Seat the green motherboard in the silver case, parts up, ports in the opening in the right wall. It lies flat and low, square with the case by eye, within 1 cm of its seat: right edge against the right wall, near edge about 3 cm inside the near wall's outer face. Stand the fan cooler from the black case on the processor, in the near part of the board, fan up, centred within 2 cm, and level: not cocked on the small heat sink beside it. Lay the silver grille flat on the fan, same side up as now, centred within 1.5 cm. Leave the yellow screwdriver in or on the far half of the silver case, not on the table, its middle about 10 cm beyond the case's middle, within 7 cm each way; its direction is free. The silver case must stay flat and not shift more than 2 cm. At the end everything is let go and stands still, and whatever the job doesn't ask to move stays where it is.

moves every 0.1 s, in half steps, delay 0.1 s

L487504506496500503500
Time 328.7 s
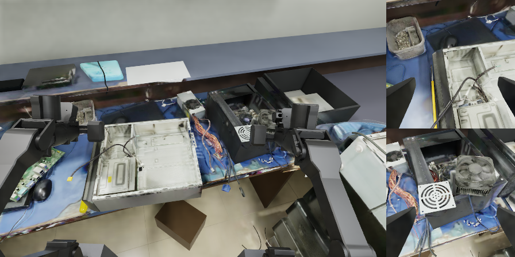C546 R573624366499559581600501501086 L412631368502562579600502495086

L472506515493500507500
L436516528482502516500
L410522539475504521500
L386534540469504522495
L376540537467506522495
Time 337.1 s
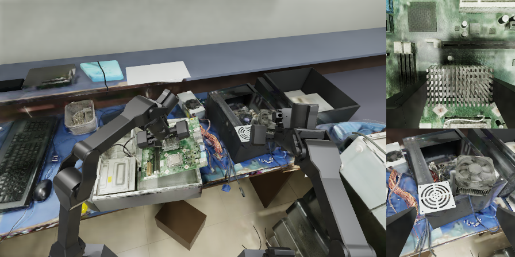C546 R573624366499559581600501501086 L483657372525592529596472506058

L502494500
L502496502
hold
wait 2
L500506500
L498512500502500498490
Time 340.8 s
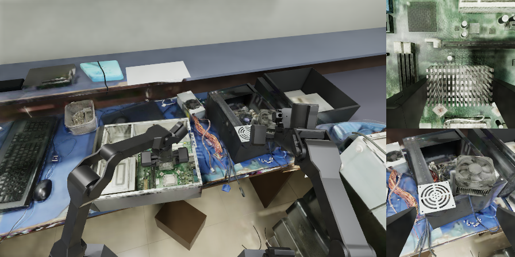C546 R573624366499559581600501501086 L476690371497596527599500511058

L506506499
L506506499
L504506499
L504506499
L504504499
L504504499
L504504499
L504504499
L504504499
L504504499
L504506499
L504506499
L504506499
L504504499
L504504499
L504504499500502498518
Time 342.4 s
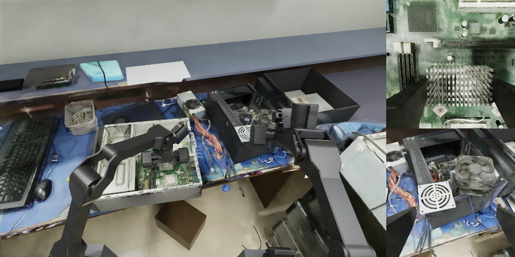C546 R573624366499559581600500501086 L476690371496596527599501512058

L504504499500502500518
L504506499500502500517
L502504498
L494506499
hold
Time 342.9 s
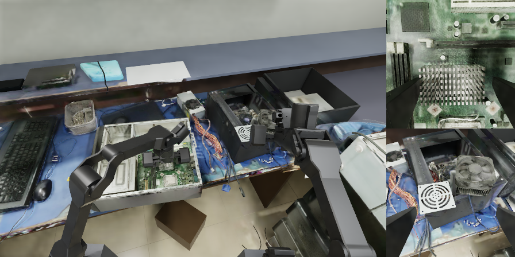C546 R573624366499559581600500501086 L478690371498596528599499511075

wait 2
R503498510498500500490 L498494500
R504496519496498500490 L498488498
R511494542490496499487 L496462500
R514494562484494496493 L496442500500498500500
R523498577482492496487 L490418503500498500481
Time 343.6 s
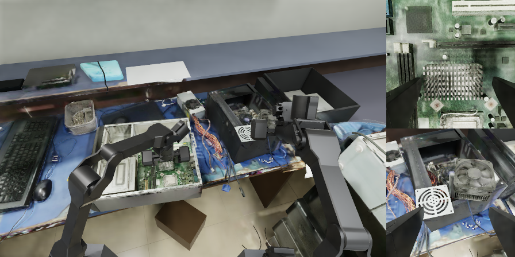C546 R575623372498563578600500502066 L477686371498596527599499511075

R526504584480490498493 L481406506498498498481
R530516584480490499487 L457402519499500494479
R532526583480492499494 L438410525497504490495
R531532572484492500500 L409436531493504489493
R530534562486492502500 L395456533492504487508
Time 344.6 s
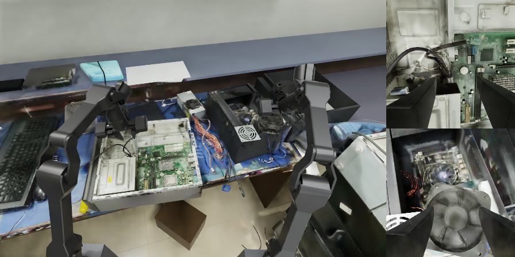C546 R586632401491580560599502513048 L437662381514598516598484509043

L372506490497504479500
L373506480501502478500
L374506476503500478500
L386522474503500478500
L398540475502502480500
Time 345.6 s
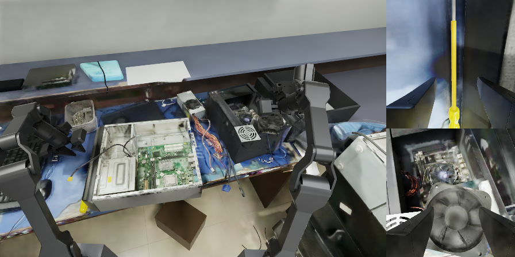C546 R586632401491580560599502513048 L389678372542590513590457508043

L498506498
hold
hold
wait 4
R500502500 L506506503500500498476
R500508500 L508512503500500500476
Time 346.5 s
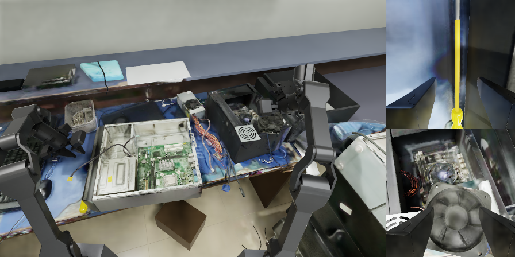C546 R586632401491580560599502513048 L389680372543590512590456508037

R502516500 L514528504500498500488
R502522498 L520542502500496500509
R502524500 L522548505
R500524502 L522546505
R500516500 L520538504500500498500
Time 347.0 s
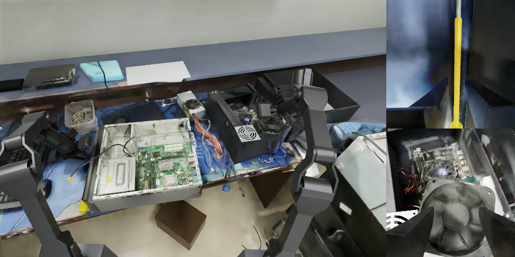C546 R587637400491580560599502513048 L393688373543590513589456509017

R500514500 L516534504500500496500
R500508500 L511524505501500494500
R500504500 L510520503
L506514501
L504510500
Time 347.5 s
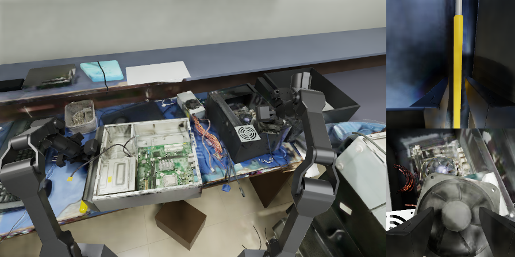C546 R587639400491580560599502513048 L397695373545588514588453509017

L502504500
hold
R500500500500500500460 L500502500500500498482
R500500500500500500460 L500502500500500498482
R500502500500500500467 L498500500500500500494
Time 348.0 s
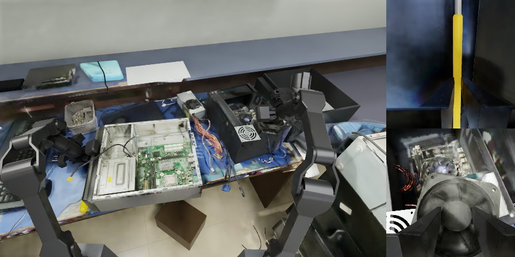C546 R586639400491580560599502513031 L397696373546588514588453509006

R500500500500500500471 L500502500500500500495
R502500500500500500471 L500500500500500500495
R500500500500500500471
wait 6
R500496500 L492494499500500502495
R500490500 L484488496501498504495
R499478494 L465468494502498512495
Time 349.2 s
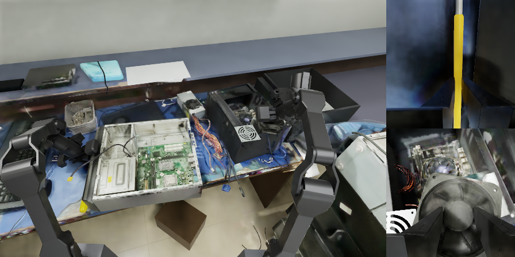C546 R586639400491580559599502513029 L396695374545588514588454509005

R496468487 L449456490502498518495
R489462474 L443448489501500522495
R484462464 L441448487501498522500
R488472468 L459462493502500514500
R491480479 L472476495501500508500
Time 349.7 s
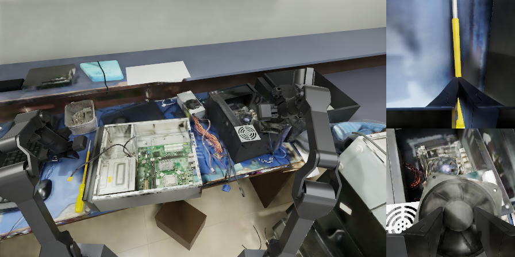C546 R584632395491580559599502513029 L384684371531594515594467510000

R500500500 L500500500500500500500
R500500500 L500500500
hold
R498496498 L496496500
R498494500
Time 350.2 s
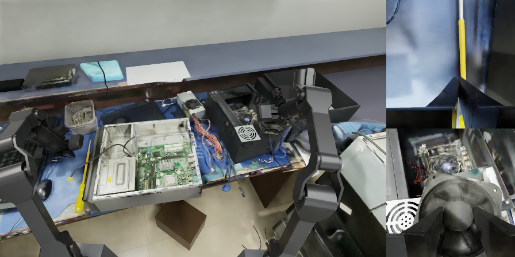C546 R584632394491580559599502513029 L382682371530594516594468510000

R498496500
hold
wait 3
R486498502 L502502496496502498514
R475498503498498500490 L503504492495502495511
R441498505498496500490 L510510481486502484517
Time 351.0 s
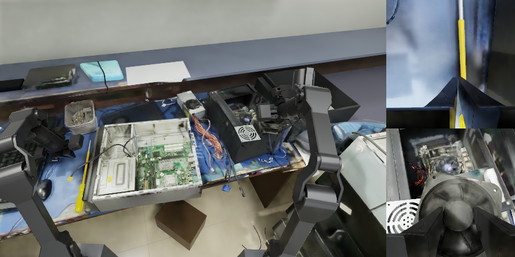C546 R582631394491580559599502513029 L382682370531594515594468509008

R418500508498494500490 L516516472481504475500
R395502505500492500490 L520522470481504475505
R387502502500492502490 L524526473483504478500
R384498493500492500490 L522534483488502486500
R384498490500492500490 L521538491493500493500
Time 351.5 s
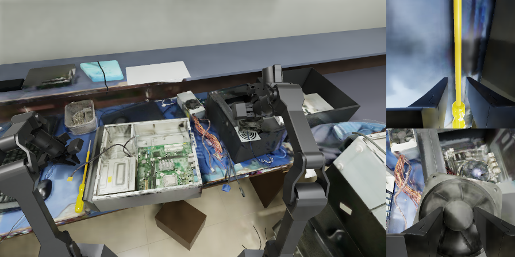C546 R559631395487580558598502520029 L387687364547588501588453512018

R385496484500492502490 L519534494
R388498480500492502490 L514528500
R393500470502492500490 L512522500
R394504464502492500490 L510520497
R405514454502494500490 L508516499
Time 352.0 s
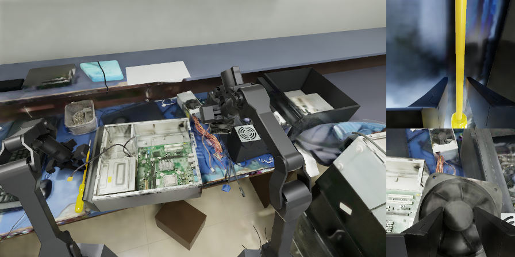C546 R530631390482580557596502527029 L391695363549587499587452513018

R412524447500494502490 L508514501
R421536442500494500490 L504508500
R423540438500494500490 L504506499
R424542434500494500490 L504506499
R425542436500494500490 L504506499
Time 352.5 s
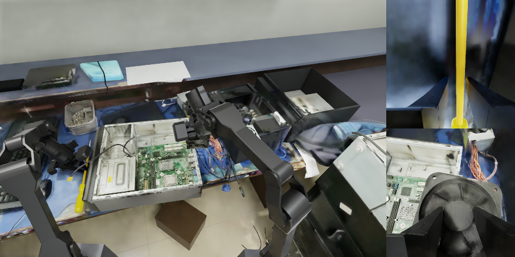C546 R509638375479580557594502533029 L391696363548588499587452513018

R427542436500494500490 L504506499500500498481
R425544436500492500490 L504506499498500498481
R433538441500494502490 L504504499498500498493
R438534446500494500490 L498494502502500502494
R456524462 L498496500500502502494
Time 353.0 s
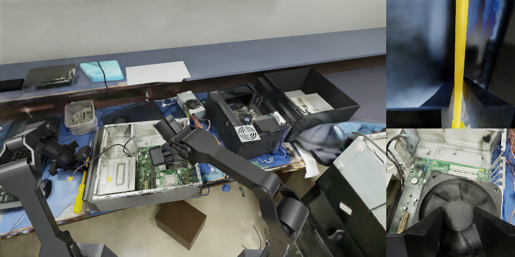C546 R490648359475579555592503539029 L392697362550587499586451513006

R472516478 L496500500500500500494
R489506493
R496504498
hold
hold
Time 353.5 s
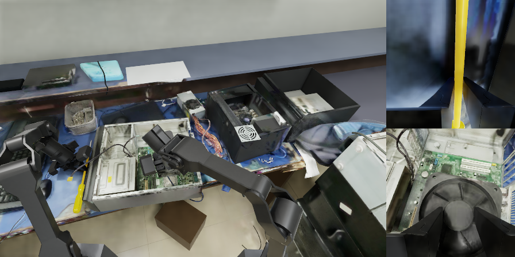C546 R485651355474579555592502540029 L392697363549587499586451513006

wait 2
R502506500 L498496500500500502494
R502512500 L496492500
R502528496 L488482499501500506494
R503538494502500500490 L482474496501500510494
R501554494 L478466495500500514494
R500560496502500498490 L476462495500498514494
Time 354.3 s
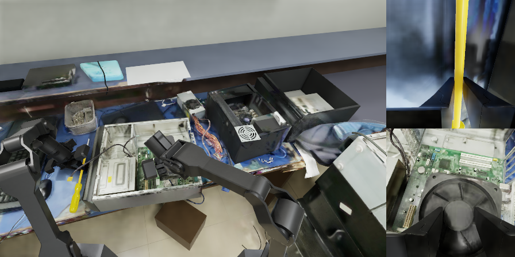C546 R486658354475579555592501540029 L389693362545589499589456513006

R498560498 L474460497502498514494
R498558500 L474460495502498514494
R498550500 L476466495500500512494
R500540502 L480470496501500510494
R500526502 L486478498501500508494
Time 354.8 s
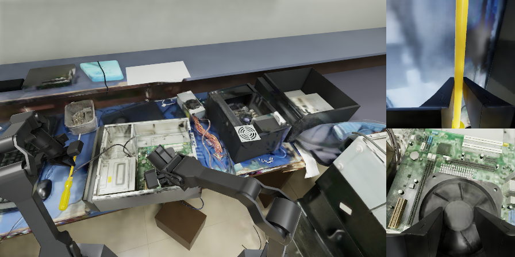C546 R486671354475579556592500540029 L383684361534594500593466513006

R500520500 L492484499
R500512500 L496492500
R500508500 L500496500
L500496502
hold
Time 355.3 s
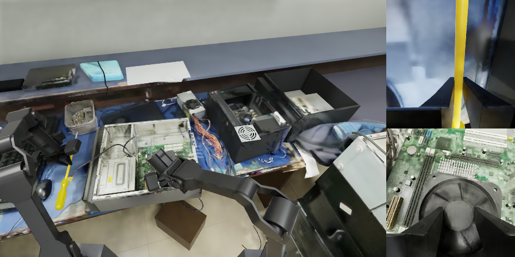C546 R486675354475579556592501540029 L382682361532595500594469513006

hold
hold
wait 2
R500500498500500500516
R500500498500500500516
R500500500500498500515
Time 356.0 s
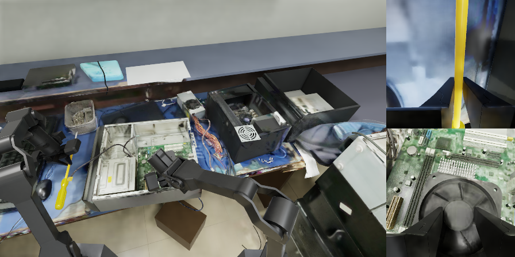C546 R486675354475579556592501539037 L381681361531595500594469513006

hold
hold
hold
R500496500 L500490502501504506494
R500488500 L500478504502510512494
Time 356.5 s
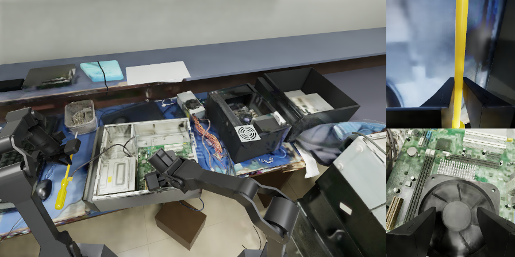C546 R486675354475579556592501540044 L381681361531595500594469513006

R504462502500500500505 L499452512507522527494
R505438505500500500505 L500432518509534539494
R527430524496502500513 L510430532511548540494
R545430542492502499509 L519438539510556535494
R575442564488504499514 L534456551509566525494
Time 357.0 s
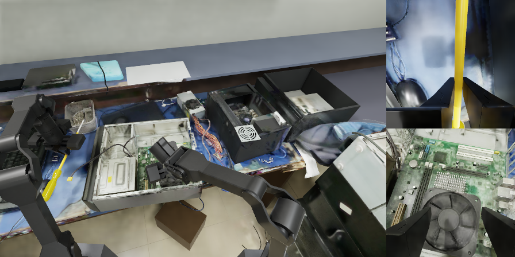C546 R489663357476580555592501539057 L382667366506600502599494484006

R591454576484504500508 L543472556508572519494
R603460575484504502514 L547482558506574515494
R608458568485504504508 L551484561506574513494
R612458556487504506514 L563488558508566515494
R617458551487504506507 L578494554510560515494
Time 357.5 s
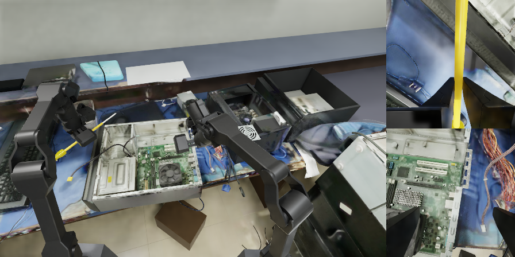C546 R513651375477586545594508534080 L393661383495599509571510430006

R621464545487504506500 L599504549510552519494
R622470541489504509500 L611508546510544519494
R624486540487504506500 L622512543511540522494
R624496540485504506500 L622512541511538522494
R619504533485504504500 L622512541511538522494
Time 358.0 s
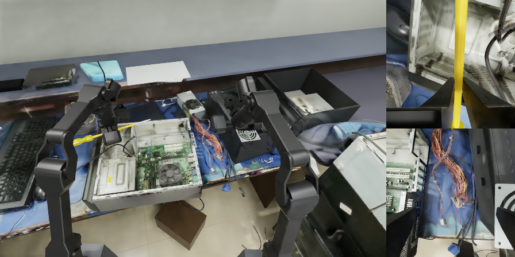C546 R545644386473589536594518528086 L420662396485596522533526409006

R610508526487504506500 L624512542511538522494
R577506516493502505500 L602518535510532517494
R549506510496500503500 L583522529508526515494
R517504506 L548528518505514509494
R508500501 L525532511503508504494
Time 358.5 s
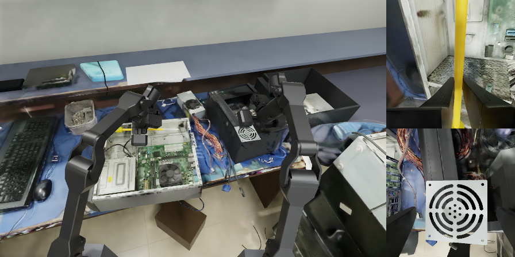C546 R565645391470591530594524524086 L446666405479591535502536407006

L507528505
L502520502
L498512500
L498506500
L500506500
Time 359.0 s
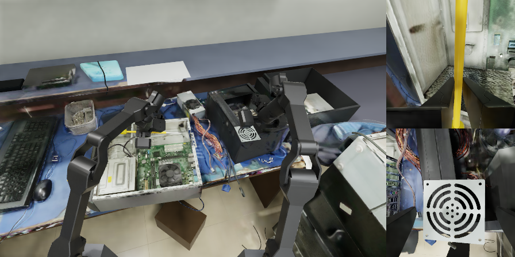C546 R565646391470591529594524524086 L448670406479591537500537407006

L500506500
hold
L500504500
L500504500
L500504500
hold
L500502500500500500520
L500502500500500500520
L498504500500500502517
hold
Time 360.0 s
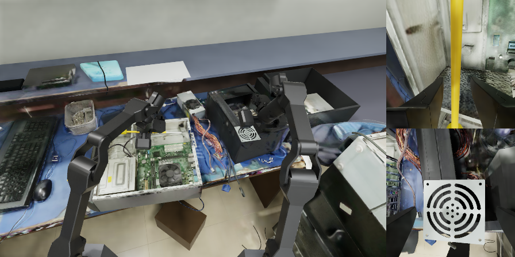C546 R565646391470591529594524524086 L448672406479591536500537407027

L500496500
hold
hold
R500504500 L502492496
R498506500 L505486495
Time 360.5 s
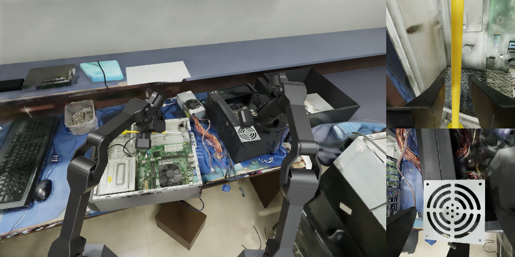C546 R565646391470591529594524524086 L448671406478591536500537407024

R498512500 L503470488500498498500
R498516500 L500458482500496498500
R498520500500500502500 L476452479500488496506
R498520498 L452454480500482496506
R494514497 L422462482501474494506
